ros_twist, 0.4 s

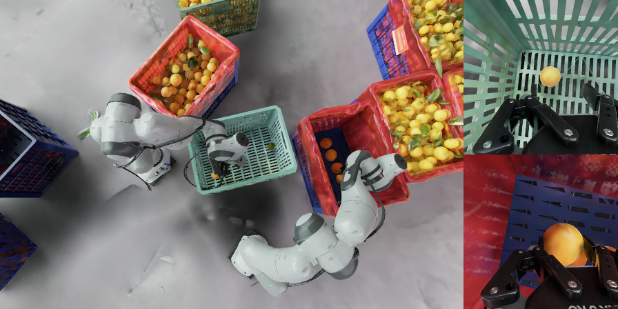R 585 -476 143, -23 8 -97, 36 93 -1, 57. L 188 62 114, -43 11 -90, 46 88 -12, 70. Camera 127 -99 1350, 13 12 -98, 66 -75 0

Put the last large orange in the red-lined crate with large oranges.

right_twist: {linear: {x: 0.002, y: -0.030, z: -0.071}, angular: {x: 0.00, y: 0.00, z: -0.03}}
right_gripper: {position: 0.018}
left_twist: {linear: {x: -0.018, y: -0.013, z: -0.053}, angular: {x: 0.01, y: 0.01, z: 0.02}}
left_gripper: {position: 0.071}
